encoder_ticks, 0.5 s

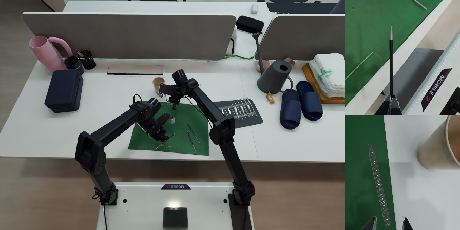R joints 30 143 140 -56 -10 -51, 510 21 85, 32 41 -85, 95 -18 26, 27. L joints -33 100 80 -65 29 12, 240 54 112, -23 -45 -86, -65 -59 49, 2. Camera -102 11 958, 49 0 -87, 0 -100 0
2395,3671,3639,1413,1930,1470,27,1676,3182,2962,1305,2378,2184,2

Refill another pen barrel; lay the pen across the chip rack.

2370,3691,3633,1463,1799,1326,27,1676,3181,2962,1305,2378,2185,0
